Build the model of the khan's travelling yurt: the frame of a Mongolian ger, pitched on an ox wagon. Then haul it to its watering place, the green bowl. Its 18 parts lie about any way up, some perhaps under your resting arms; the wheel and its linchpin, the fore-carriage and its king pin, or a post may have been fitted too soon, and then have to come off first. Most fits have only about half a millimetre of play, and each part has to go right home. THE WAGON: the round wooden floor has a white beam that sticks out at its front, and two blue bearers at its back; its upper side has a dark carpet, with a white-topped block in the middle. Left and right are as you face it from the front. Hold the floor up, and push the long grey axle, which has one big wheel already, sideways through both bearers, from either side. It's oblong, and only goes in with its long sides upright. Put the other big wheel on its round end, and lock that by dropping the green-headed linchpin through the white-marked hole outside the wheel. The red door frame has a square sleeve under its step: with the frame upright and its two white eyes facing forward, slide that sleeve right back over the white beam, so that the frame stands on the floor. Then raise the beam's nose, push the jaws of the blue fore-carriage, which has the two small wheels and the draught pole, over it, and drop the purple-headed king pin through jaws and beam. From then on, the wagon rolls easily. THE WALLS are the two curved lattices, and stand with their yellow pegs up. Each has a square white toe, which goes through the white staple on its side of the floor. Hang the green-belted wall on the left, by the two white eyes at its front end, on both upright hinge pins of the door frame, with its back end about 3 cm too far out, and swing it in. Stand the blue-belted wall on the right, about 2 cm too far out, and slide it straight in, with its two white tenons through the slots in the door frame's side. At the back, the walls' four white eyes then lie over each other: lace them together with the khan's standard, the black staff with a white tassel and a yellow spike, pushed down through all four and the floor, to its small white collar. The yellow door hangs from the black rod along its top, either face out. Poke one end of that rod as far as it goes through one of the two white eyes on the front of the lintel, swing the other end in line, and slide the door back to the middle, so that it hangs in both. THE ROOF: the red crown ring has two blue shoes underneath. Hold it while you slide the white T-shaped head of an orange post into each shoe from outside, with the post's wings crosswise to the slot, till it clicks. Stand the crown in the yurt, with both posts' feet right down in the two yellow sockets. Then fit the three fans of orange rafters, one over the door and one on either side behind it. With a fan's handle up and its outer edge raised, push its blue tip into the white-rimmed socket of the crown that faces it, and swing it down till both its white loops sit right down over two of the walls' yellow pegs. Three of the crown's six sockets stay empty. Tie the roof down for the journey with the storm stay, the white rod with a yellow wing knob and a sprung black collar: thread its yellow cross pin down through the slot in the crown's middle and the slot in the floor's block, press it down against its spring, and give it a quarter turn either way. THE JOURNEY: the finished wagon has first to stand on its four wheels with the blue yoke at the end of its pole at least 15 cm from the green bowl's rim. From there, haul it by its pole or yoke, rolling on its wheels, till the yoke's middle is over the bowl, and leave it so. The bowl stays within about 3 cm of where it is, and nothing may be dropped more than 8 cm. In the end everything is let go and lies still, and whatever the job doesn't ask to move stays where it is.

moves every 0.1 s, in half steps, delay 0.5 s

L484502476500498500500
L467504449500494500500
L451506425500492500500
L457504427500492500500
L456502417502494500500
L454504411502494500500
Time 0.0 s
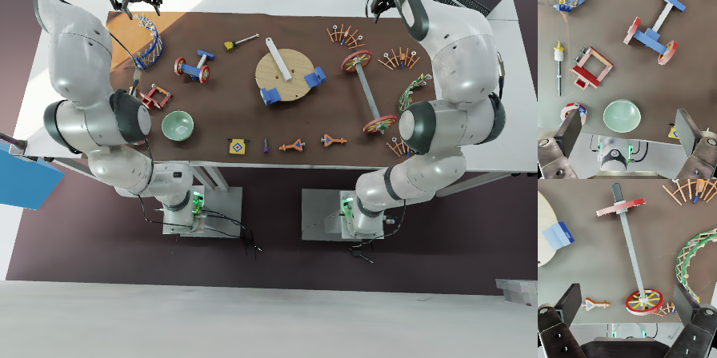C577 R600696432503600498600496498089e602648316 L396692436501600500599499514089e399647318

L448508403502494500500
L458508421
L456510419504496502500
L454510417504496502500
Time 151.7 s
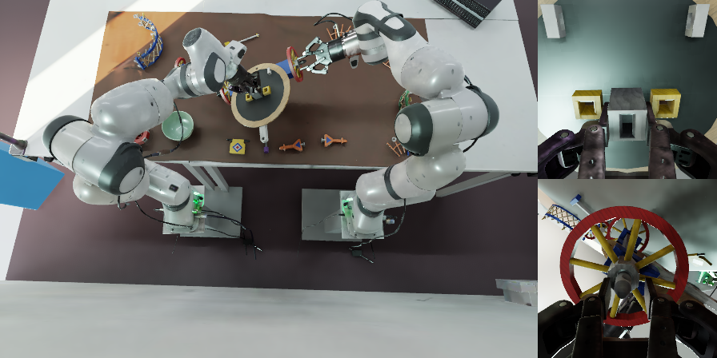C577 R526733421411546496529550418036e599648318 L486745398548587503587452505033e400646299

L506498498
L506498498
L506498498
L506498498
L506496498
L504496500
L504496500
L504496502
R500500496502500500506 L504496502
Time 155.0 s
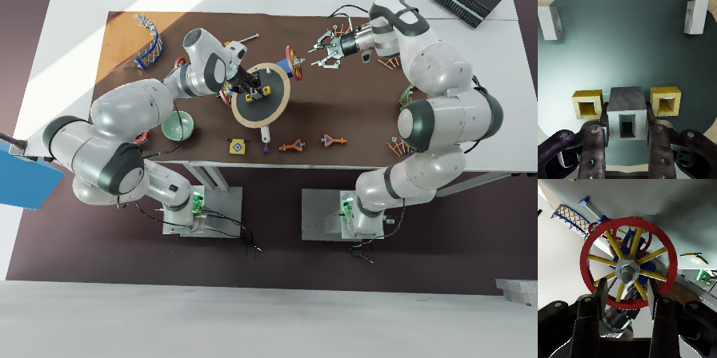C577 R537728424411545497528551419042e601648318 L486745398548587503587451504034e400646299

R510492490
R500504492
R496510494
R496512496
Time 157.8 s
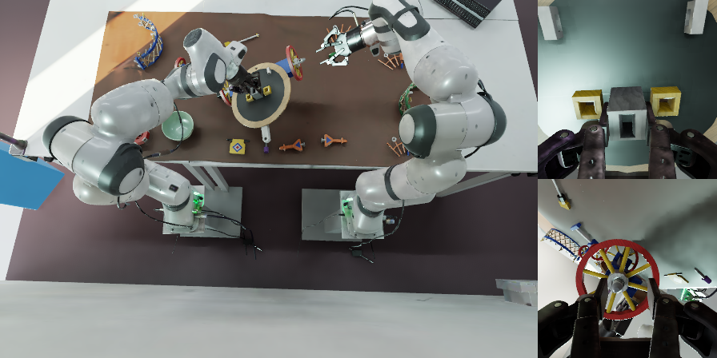C577 R547731427425566501540547421042e601647314 L486745398548587503587451504034e400646298

R553570563505508448500
R551574569505508450500
R535556555503506464500
R535554557503506466500
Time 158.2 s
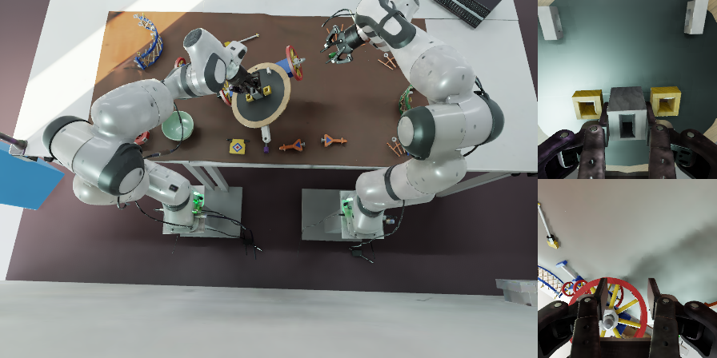C577 R554738432445583507549539422042e600648315 L486745398548587503587451504034e400646298

R539556563503506462500
R535544553503506468500
R529550561503508466500
R531556571505508460500
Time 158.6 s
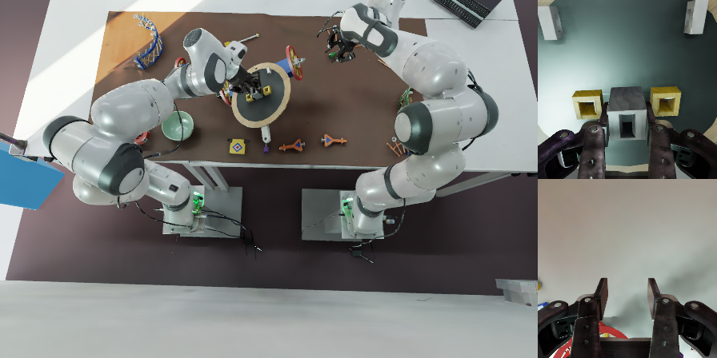C577 R561747440467594512556529422042e599649320 L486745398548587503587451504033e400646298

R529546561503508468500
R523552568505508464500
R526554577505508460500
R525544567505508466500
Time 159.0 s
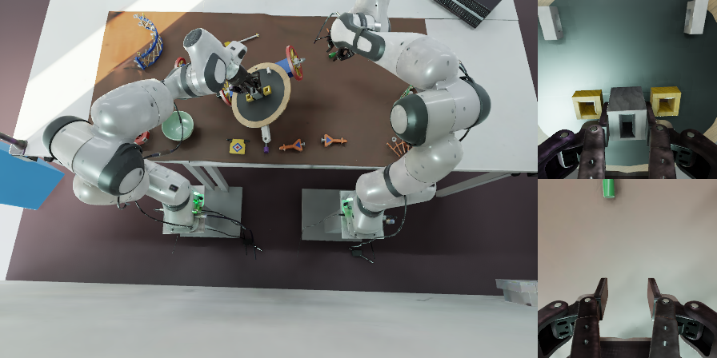C577 R565753447483597515559522422042e598652327 L486745398548587503587451504033e400646298

R521550566503508468500
R523552564503508468500
R529548561503508468500
R527548553503508472500
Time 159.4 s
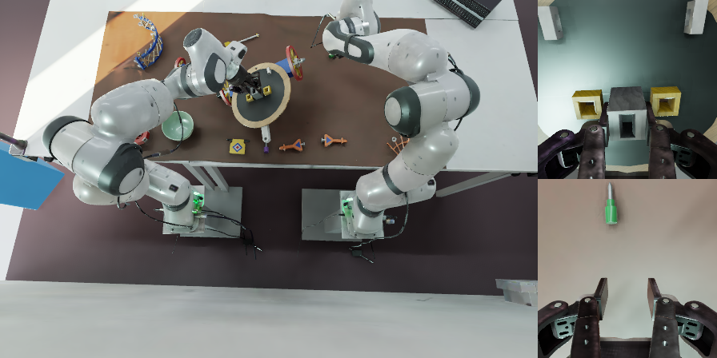C577 R567760456503598518561513422042e595656336 L486745398548587503587451504033e400646298

R527544543500508478500
R531536535500508482500
R533530529500508484500
R534522525500506484500
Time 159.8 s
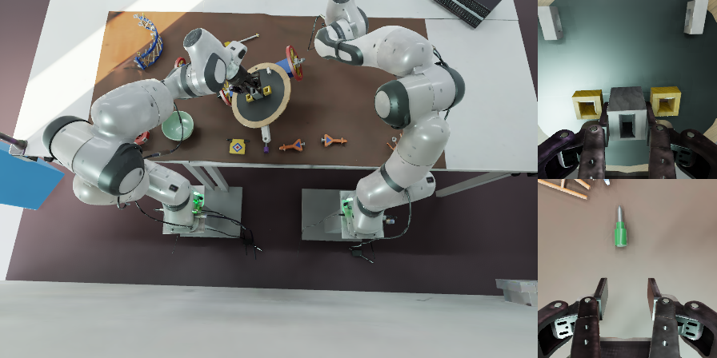C577 R567766463515597521562508422042e592661344 L486745398548587503587451504033e400646298

R532520521500506484500
R530520519500506486500
R528520517500508486500
R530520517500508486500
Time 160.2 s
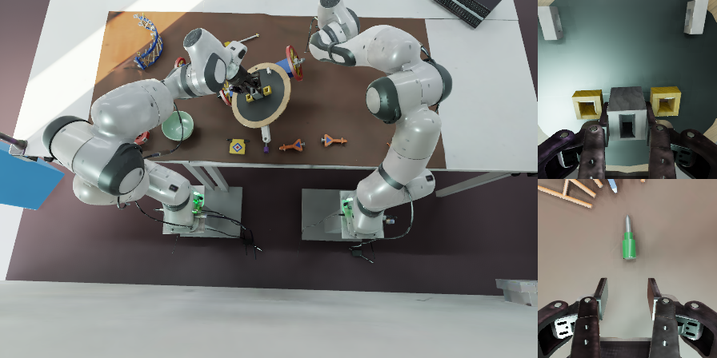C577 R567772468520596522562505421042e589666348 L486745398548587503587451504033e400646298

R530514515500508488500
R528510513500506488500
R528506511500506490500
R528504509500506490500
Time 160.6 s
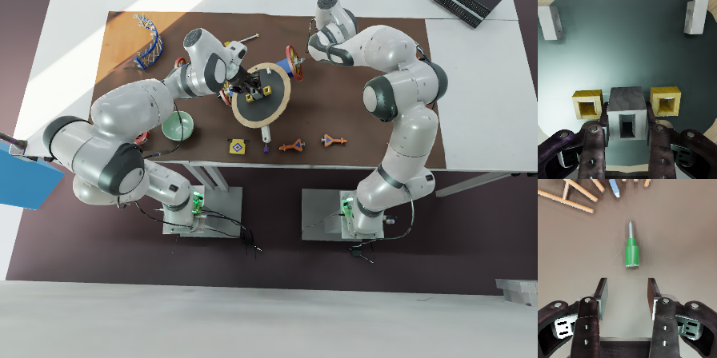C577 R568774469522595522562504421042e589668351 L486745398548587503587451504033e400646298

R528504507500506490500
R528504507500506490500
R524504506500506492500
R514504504500504494500
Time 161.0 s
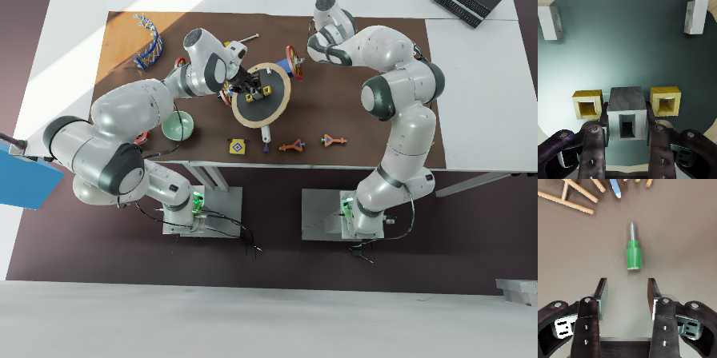C577 R568775470523595522562503421042e588669352 L486745398548587503587451504033e400646298

R506502504
hold
hold
hold
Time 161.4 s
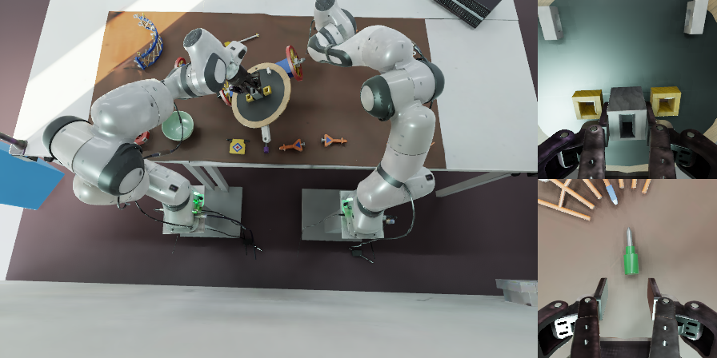C577 R571775471527594522560501420042e588669352 L486745398548587503587451504033e400646298

hold
hold
hold
hold
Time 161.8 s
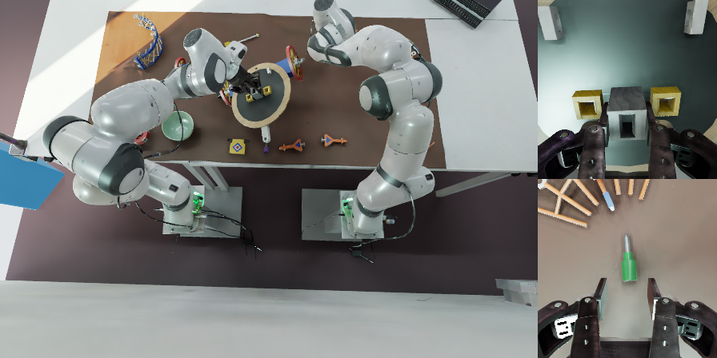C577 R571776471528593521559501419042e587670353 L486745398549587503587451504033e400646298

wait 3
R506516500498498500500
R510530502498496500500
R514540504498494500500
R514544506500492500500
R508534508500492502500
R506530508502492504500
R504524508502492504500
R506524508502492504500
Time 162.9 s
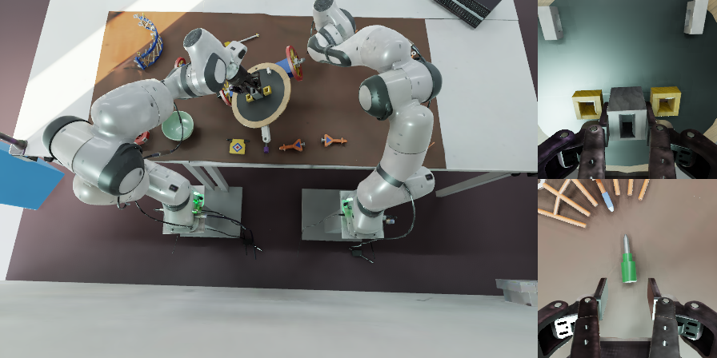C577 R572778471529593521559499419042e587671353 L486745398549587503587451504033e400646298

R506524506500492504500
R506526506500492504500
R506526506500492502500
R504520506500492502500
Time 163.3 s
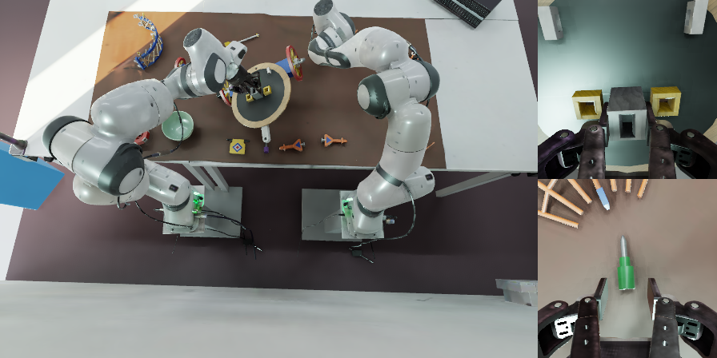C577 R573782472529593521560499420042e587672355 L486745398549587503587451504033e400646298

R502516506500492504500
R500510506502494504500
R500506506502494504500
R500506506502494504500
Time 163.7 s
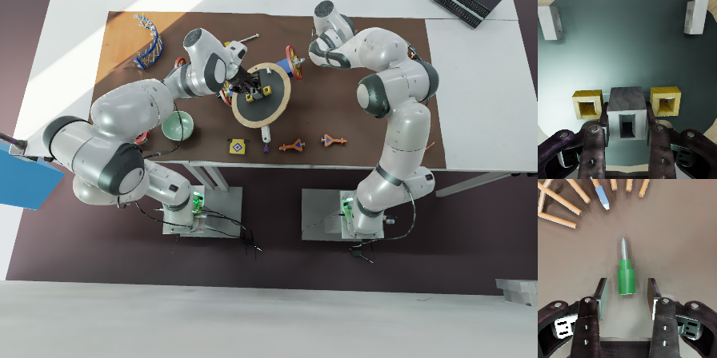C577 R574785472529593521560499420042e587673356 L486745398549587503587451504033e400646298

R500506504500494504500
R502506502500494502500
R502506500
R498504498
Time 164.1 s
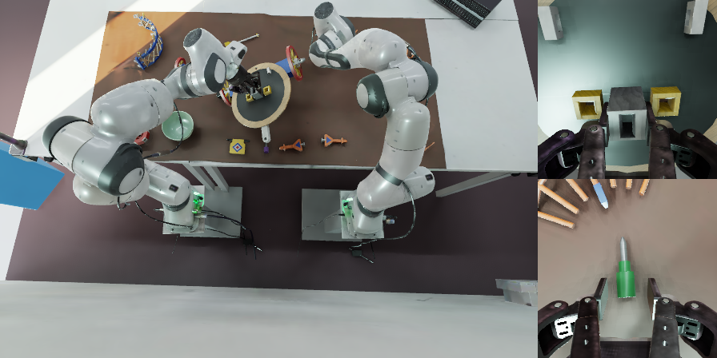C577 R574785472529593521560499420042e587674356 L486745398549587503587451504033e400646298

R496502496
R496500496
R496500496
R496498496
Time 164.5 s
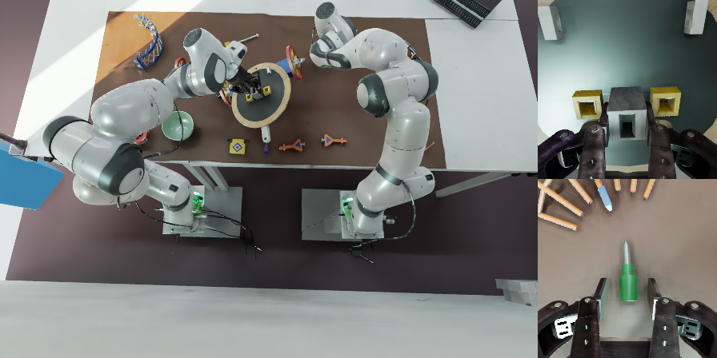C577 R575786473528593522562500422042e588674357 L486745398549587503587451504033e400646298

R498498498
hold
R500498498500500502460
R500498498500500502460
R500498498500500502460
R500498498500500500476
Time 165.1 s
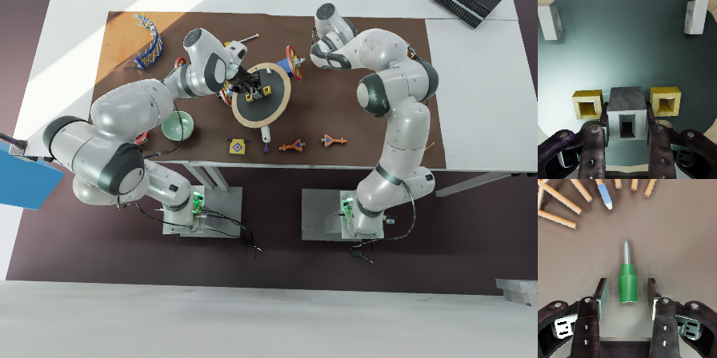C577 R574786473528593522563500422042e588674357 L486745398549587503587451504033e400646298

R500498498500500500483
R500498496500500500483
R500498496500500500483
hold
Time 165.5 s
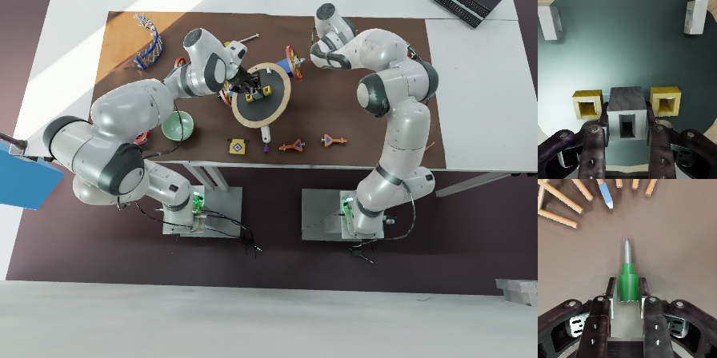C577 R574786473527593523563500422018e588674357 L486745398549587503587451504033e400646298

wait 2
R502476496
R504452496
R510424490
R516404482
R527388469
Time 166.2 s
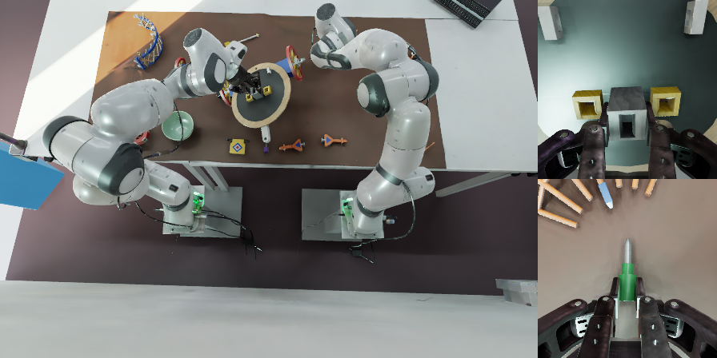C577 R574786473527594523563500422018e588673356 L486745398549587503587451504033e400646298

R531380461
R537374453494502502490
R539372449494502502490
R529410459
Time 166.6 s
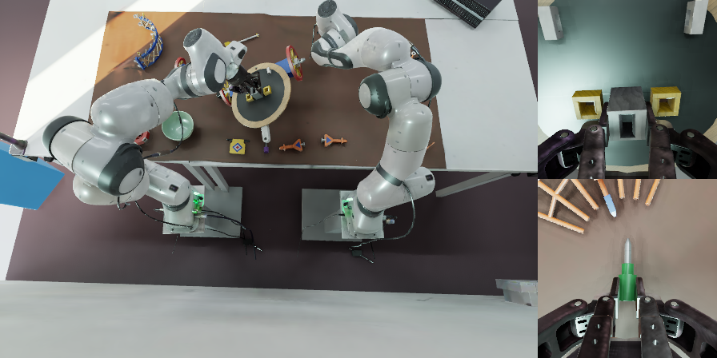C577 R576777473527593525564502423018e589669352 L486745398549587503587451504033e400646298

R517450470
R504488480
R498508490
R496510498
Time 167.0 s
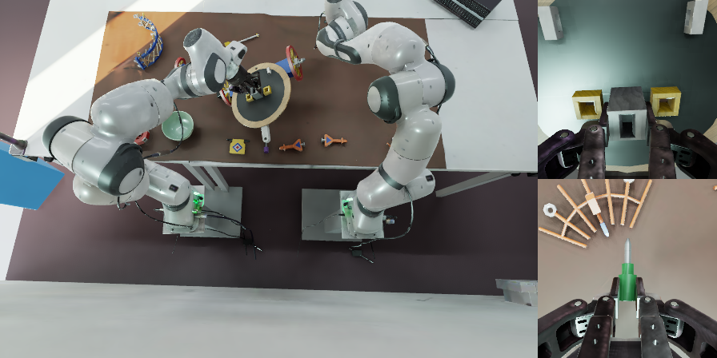C577 R580760469527593524564501423018e592663345 L486745398549587503587451504033e400646298

R498504504
R500500508
R500498510
R500498510
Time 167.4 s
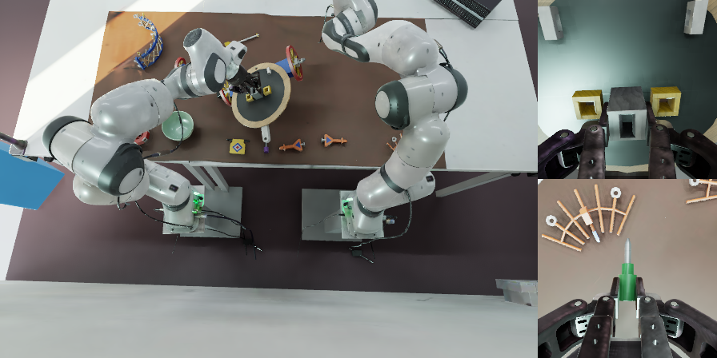C577 R582754465527594523563500423018e593659340 L486745398549587503587451504033e400646298

R498498510
R498498510
R498498508
R498500506
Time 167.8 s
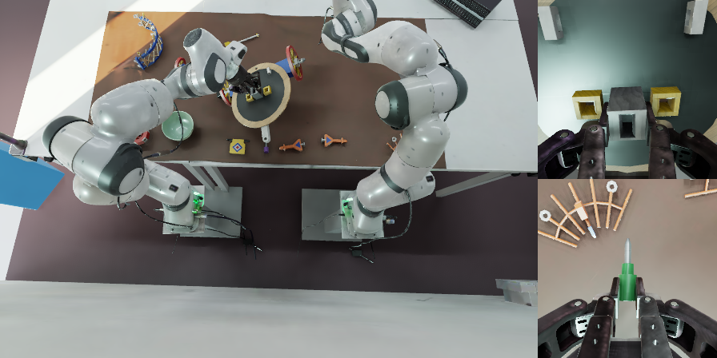C577 R583754465527594522563500422018e593659340 L486745398549587503587451504033e400646298

hold
hold
hold
hold
hold
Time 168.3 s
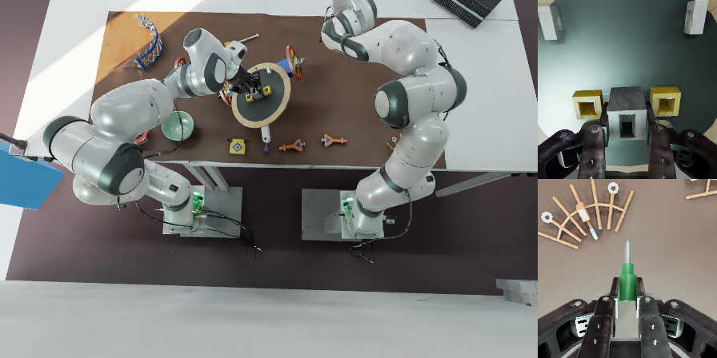C577 R582754466527594522563500422018e593659341 L486745398549587503587451504033e400646298

R502478490498486492490 L514516502498500516490
R504458482496472486490 L526532503497500532490
R507440474496460480490 L538532505495498542490
R511426466496456476490 L550528511495498544490
R515420460497454474490 L548508525495504534490
R517424452497452472490 L539492537495510526490
